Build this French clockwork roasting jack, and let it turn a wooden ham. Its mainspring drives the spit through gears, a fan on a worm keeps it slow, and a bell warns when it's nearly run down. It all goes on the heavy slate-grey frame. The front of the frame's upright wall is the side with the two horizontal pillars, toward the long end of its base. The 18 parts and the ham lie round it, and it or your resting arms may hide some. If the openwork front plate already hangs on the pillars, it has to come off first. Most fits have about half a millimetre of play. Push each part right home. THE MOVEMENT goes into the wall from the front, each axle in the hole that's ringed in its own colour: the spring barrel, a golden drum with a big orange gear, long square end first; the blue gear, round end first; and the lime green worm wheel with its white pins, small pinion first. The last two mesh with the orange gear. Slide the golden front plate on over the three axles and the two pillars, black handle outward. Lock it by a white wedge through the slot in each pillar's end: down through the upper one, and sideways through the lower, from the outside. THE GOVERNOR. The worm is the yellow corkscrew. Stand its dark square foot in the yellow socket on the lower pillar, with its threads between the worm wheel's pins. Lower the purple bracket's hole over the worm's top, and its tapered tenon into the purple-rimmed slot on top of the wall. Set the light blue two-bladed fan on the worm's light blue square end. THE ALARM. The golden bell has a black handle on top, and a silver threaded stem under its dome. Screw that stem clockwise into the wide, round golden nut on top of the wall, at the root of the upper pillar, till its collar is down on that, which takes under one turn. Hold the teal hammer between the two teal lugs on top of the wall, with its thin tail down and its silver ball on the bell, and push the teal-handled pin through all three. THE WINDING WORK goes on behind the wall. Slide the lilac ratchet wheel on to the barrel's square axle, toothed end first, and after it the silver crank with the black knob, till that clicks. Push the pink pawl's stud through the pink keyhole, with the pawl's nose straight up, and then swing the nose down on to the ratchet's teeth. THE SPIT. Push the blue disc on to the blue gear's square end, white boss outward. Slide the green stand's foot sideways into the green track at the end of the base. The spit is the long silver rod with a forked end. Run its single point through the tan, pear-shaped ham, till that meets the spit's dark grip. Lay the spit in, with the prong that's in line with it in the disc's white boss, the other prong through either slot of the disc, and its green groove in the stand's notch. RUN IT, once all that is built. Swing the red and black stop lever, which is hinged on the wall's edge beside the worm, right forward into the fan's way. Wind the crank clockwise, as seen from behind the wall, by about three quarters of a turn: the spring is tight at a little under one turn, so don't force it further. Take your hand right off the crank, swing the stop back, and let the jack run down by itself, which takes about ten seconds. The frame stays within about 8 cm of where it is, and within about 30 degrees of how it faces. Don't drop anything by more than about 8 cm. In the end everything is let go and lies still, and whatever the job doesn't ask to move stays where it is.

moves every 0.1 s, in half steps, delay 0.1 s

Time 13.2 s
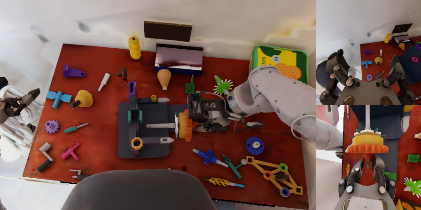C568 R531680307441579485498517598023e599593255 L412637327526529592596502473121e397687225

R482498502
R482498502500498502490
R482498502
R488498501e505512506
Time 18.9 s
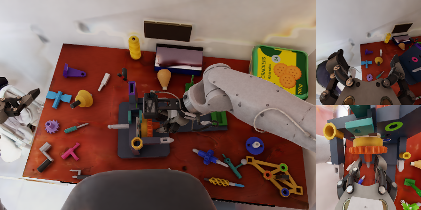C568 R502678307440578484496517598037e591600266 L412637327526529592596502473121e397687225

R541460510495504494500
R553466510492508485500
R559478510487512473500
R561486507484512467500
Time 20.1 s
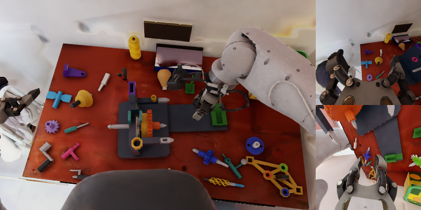C568 R532668314474593473538536585038e585591264 L412637327526529592596502473121e397687225

R542520536494532485500e469494511
R539526540495534489505e469496511
R541526546497536488505
R539530546499538488500
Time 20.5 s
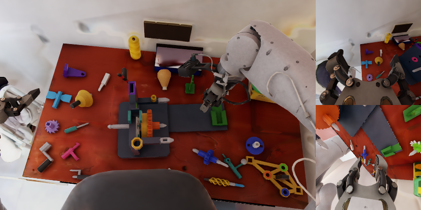C568 R539671321476594475560535572040e581591266 L412637327526529592596502473121e397687225

R537534544501538490500
R533534541505534489500
R534534537507532489500e488498503
R533536529511530489500
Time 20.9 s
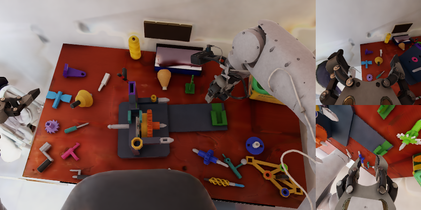C568 R546677331476596484579529554042e580593267 L412637327526529592596502473121e397687225

R537536526515530486500
R532534519520526484500
R532536515522522483500
R529534507525518485500
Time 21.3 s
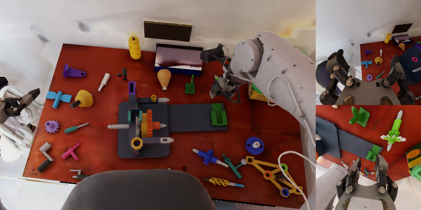C568 R552685337483599502591515538042e579591266 L412637327526529592596502473121e397687225

R529532507527516487500
R526526503529512491500
R526524503530510495500
R524520499530506499500
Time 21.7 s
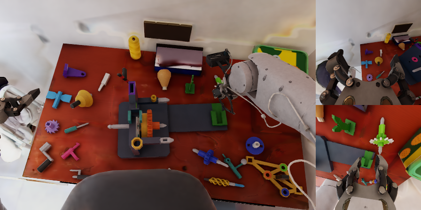C568 R557690340492597524596500530042e581586261 L412637327526529592596502473121e397687225

R522516498532502501500
R522512496532498502500
R522510496533496504500
R522510496533498504500
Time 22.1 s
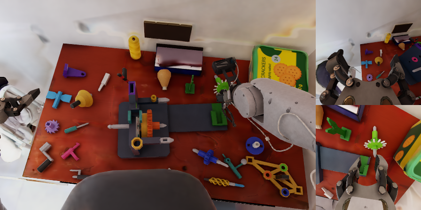C568 R561693341491587548596494529042e587585257 L412637327526529592596502473121e397687225

R517510494529498505500
R511510493519496504500
R513508495521498504500
R516508498526498503500
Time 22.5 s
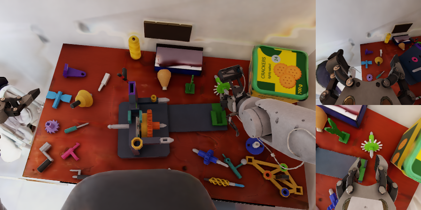C568 R563693342487575565595491529042e594588254 L412637327526529592596502473121e397687225

R513514493516498502500
R511514491508498501500
R508506495510498501500e522516496
R505508493e518514496
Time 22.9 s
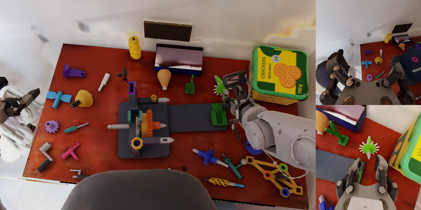C568 R565694342485565574595488530042e598590253 L412637327526529592596502473121e397687225

R503510494
R502504496
R500504498
hold
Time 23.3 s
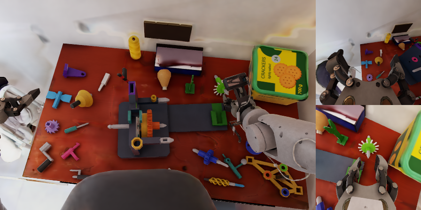C568 R566694341485564575595488530042e600592253 L412637327526529592596502473121e397687225

hold
hold
hold
R499512510
R496520523
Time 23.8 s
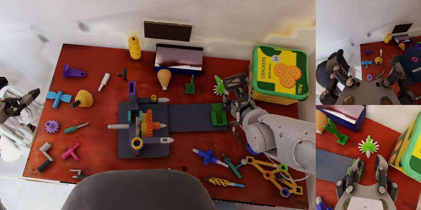C568 R566695341485565575595488530042e600592253 L412637327526529592596502473121e397687225

R496516519
R494514515
R494514517
R494514517
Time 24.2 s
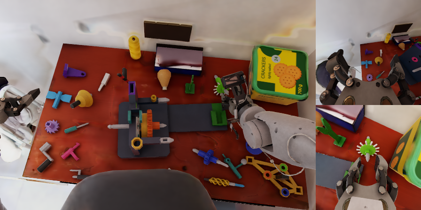C568 R565698345485565575595488529042e599595257 L412637327526529592596502473121e397687225

R496512515
R497508510
R497508508498500500495
R495508511498500500495
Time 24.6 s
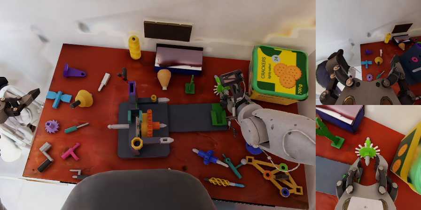C568 R565701347485565575595488529041e598597259 L412637327526529592596502473121e397687225

R493510513
R495508509
R496504502500500500462
R498502502500500502463
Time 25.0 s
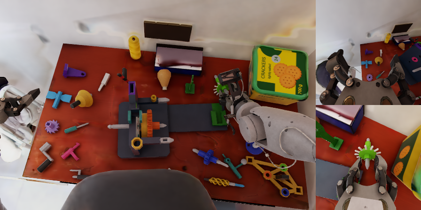C568 R564702349485565574595488530032e597598261 L412637327526529592596502473121e397687225

R498500502500500502476
R498500500500500500483
R498500500500500500483
R500500500500500500483
R500482500
R500464500
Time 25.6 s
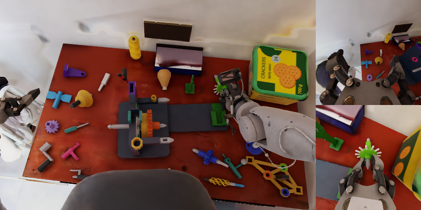C568 R564702349485565574595488530019e597598261 L412637327526529592596502473121e397687225

R490442497506494501490
R479434492510490501490
R464436484518482500490
R449438477524474501490
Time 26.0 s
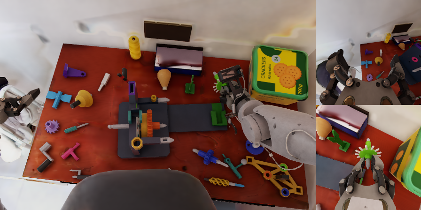C568 R561692348480562576593487535019e597593256 L412637327526529592596502473121e397687225

R444448470524472501490
R444448470524472501490
R444448470524472501490
R444446470524472501490
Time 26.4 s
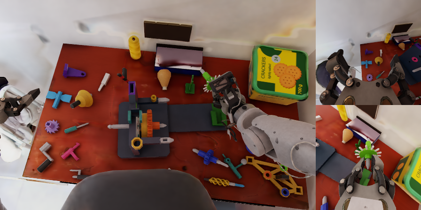C568 R549681342464547580584480550019e599590251 L412637327526529592596502473121e397687225

R444448470524472501490
R444448470524472501490
R449454471524472499490
R451458473524470499490
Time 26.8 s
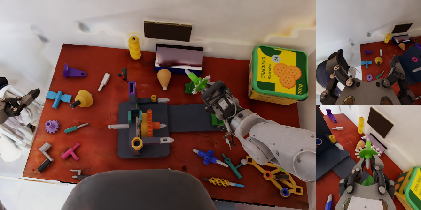C568 R537671336446533578572470562019e599588249 L412637327526529592596502473121e397687225

R455468475520470498490
R457476476518468498490
R462484480518468498490
R468494481516468496490
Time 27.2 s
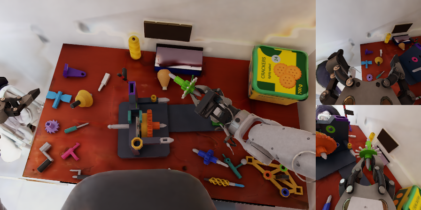C568 R527664330429522567556460572019e598588250 L412637327526529592596502473121e397687225

R470504483513466495490
R472510487513466495490
R474516487513466495490
R476518486511464493490
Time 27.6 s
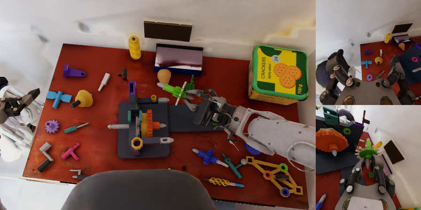C568 R521665327415518550536450579019e595590255 L412637327526529592596502473121e397687225

R476520486511464493490
R475518489513466493490
R476518486511468493490
R479514488510472495490
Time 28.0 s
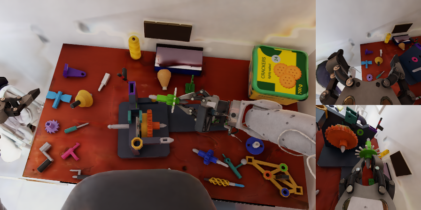C568 R516668323406519529513442580019e591593261 L412637327526529592596502473121e397687225

R483512492508478495490
R485508496504486498490
R486504498502492500490
R484502498
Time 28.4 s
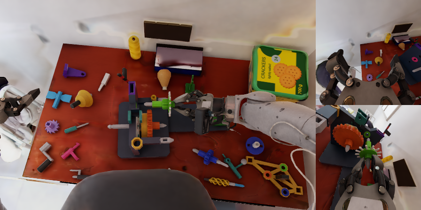C568 R513670322403520517501438579019e587596266 L412637327526529592596502473121e397687225

R484502498502496498490
R484500498
R490500499
hold
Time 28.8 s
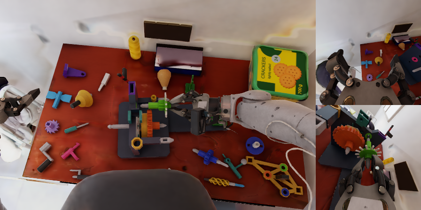C568 R510671322403521515499438578019e586596266 L412637327526529592596502473121e397687225

hold
hold
R492498501
R486498500502500502490
R482500498
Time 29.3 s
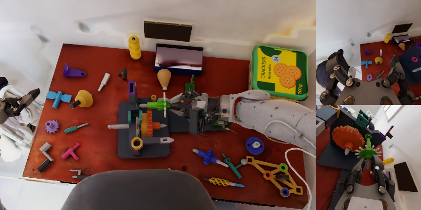C568 R509670322403521515499438578019e585596267 L412637327526529592596502473121e397687225

R482502498
R480500498
R480500498
R480500498
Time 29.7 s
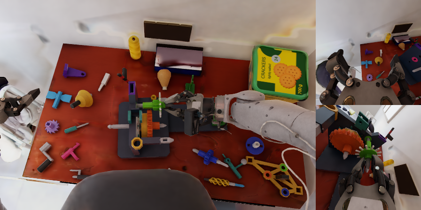C568 R506670321403520515499437578019e584596267 L412637327526529592596502473121e397687225

R482498500
R484498500
R484500500
R484500500
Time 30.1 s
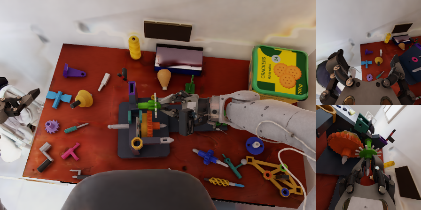C568 R502671321403520515499437578019e583596268 L412637327526529592596502473121e397687225

R490498499
R494498499
R494498499
R496498498
R496498498
R494498499
R494498499
R494498499
R496498498
R498498500
R500500500
R500500500500500500518
R500498500500500500518
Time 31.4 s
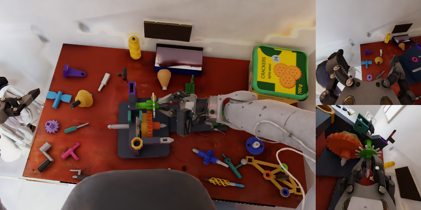C568 R501671321403520515499437578019e582596268 L412637327526529592596502473121e397687225

R508496499500500500515
R518496498
R543496489
R563498483500502502500
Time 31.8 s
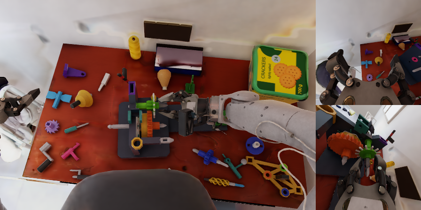C568 R503670321403520515499437578034e583596268 L412637327526529592596502473121e397687225

R563512471498506504500
R556526462499508506500
R548530457497508506500
R548530457493510507500
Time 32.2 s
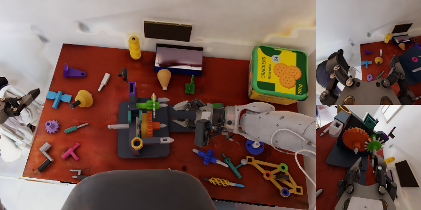C568 R514673314403517518503437578034e590596264 L412637327526529592596502473121e397687225

R547532453491512507500
R545532455490512505500
R545530455485512506509
R549528452478516504509
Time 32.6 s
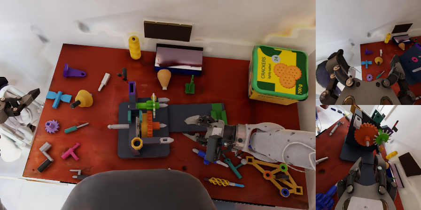C568 R523680305404514524512443581036e597599261 L412637327526529592596502473121e397687225

R544524459480514504506
R544524459478514500500
R548526457476516499500
R540522465480514498500
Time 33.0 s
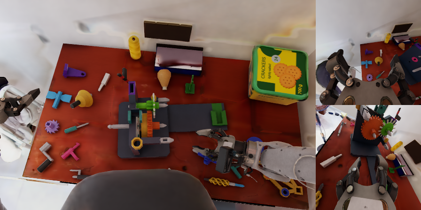C568 R532685296407517531521456587043e602599257 L412637327526529592596502473121e397687225

R543524467479516494500
R550526462475518489500
R537520470481512492500
R535516474483512488500
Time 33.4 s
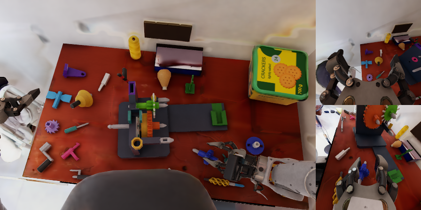C568 R540690289411527538529469590043e603596253 L412637327526529592596502473121e397687225

R543520471480516484500
R532514478487512489500
R529512485489512487500
R531512485486514483500
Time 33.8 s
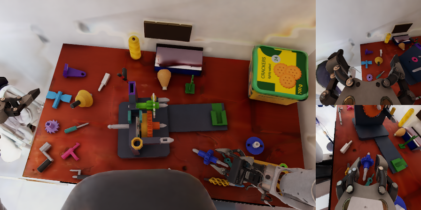C568 R547693284418539542535476591043e601591251 L412637327526529592596502473121e397687225

R528508483488512483500
R523508487493510487500
R521506490493510489500
R517506492493508491500
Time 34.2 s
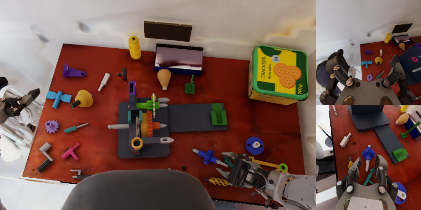C568 R552696282426550545540479589043e597586249 L412637327526529592596502473121e397687225

R515504492493506491500
R515504492495506492500
R510502495497504494500
R510504495497504494500
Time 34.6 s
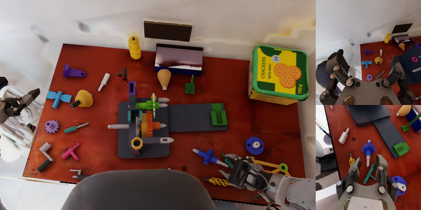C568 R554697280431556546543480588043e594583248 L412637327526529592596502473121e397687225

R511504495495506494500
R511502495495506494500
R506500497
hold
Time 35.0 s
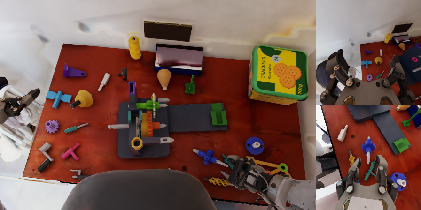C568 R556697279435559547545481587043e593582248 L412637327526529592596502473121e397687225

hold
hold
R491510507
R481518514
R483514512
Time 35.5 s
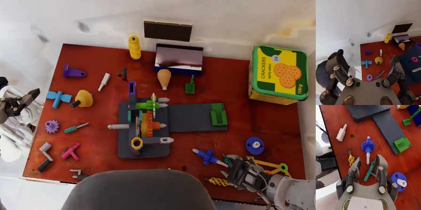C568 R555698280435560547545481587043e593582249 L412637327526529592596502473121e397687225

R485512510
R487514511
R485514510
R487512509
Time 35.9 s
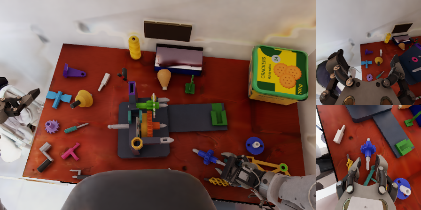C568 R552701282435560547545481587043e594585251 L412637327526529592596502473121e397687225

R490508505
R492506505502500502495
R491508507502500500495
R491510509
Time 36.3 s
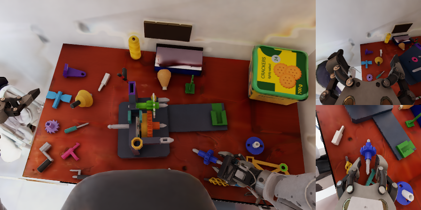C568 R550703283435560547545481587041e595587252 L412637327526529592596502473121e397687225

R492506505
R496504502500500502462
R498502502500500502462
R498502502500500500475
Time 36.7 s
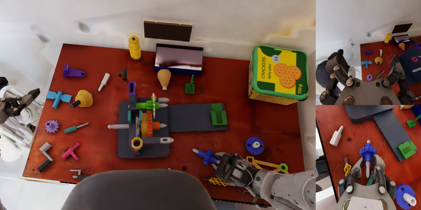C568 R549704284435559547545481587023e596588253 L412637327526529592596502473121e397687225

R500500502500500500482
R500500500500500500482
R500500500500500500482
R500482500
R500464500
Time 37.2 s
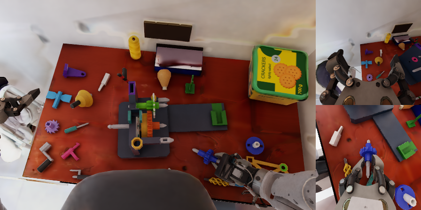C568 R549703284435559547545481587020e595588252 L412637327526529592596502473121e397687225

R492446519506494497490
R484438538511490495490
R476444555517486492490
R470456560519484492490
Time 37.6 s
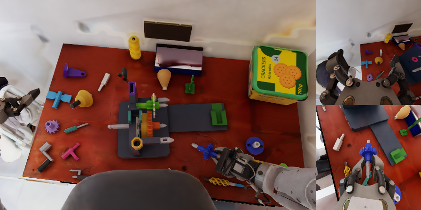C568 R547694289434559546541477588020e590580248 L412637327526529592596502473121e397687225

R471464564519482492490
R480478540513488495490
R478480541514488496490
R469478550518484496490
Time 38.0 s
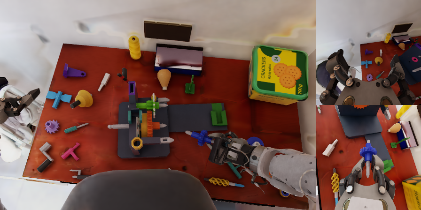C568 R542688299432557546531465589020e586578248 L412637327526529592596502473121e397687225

R469478550518482496490
R463486546520480500490
R455490547525476503490
R450502540525474509490
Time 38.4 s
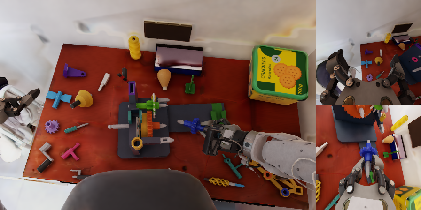C568 R535684308426551544519453586020e585580252 L412637327526529592596502473121e397687225

R449512532524474514490
R450518526522474516490
R450518524522472516490
R450518524522472514490
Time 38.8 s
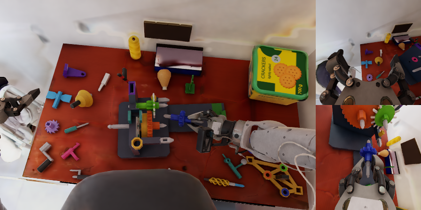C568 R525686315414537536507439579020e586591262 L412637327526529592596502473121e397687225

R452518523522474514490
R469514515513484509490
R475514511511488507490
R471508513513486509490
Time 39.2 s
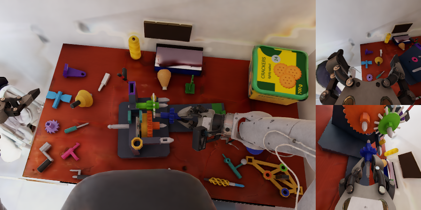C568 R518689319407525527501430571020e585602270 L412637327526529592596502473121e397687225

R471510513513484509490
R479508510511488507490
R483506506506494503490
R482502502
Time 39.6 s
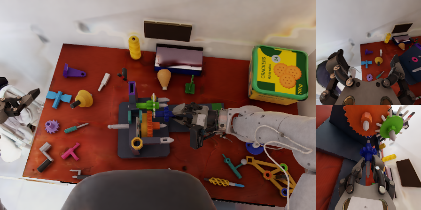C568 R513690321404519521499424566020e583608274 L412637327526529592596502473121e397687225

R482500502502496502490
R482500502
R482502502502496502490
R484500502
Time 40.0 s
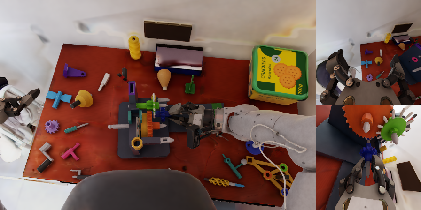C568 R510691321403518519498424565020e582610275 L412637327526529592596502473121e397687225

R492500501
hold
hold
hold
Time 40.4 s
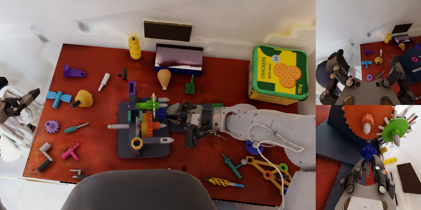C568 R508691321403517518498423564020e581610276 L412637327526529592596502473121e397687225

R494496501
R490494499
R490496499
R490496499
R486498500
R480498498
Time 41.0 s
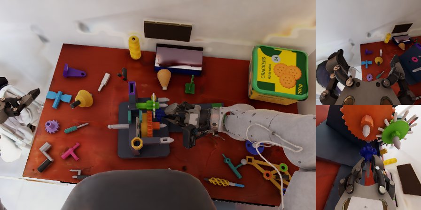C568 R507691321403517518498423564020e580610276 L412637327526529592596502473121e397687225

R478498498
R477498496
R480500498
R482500498
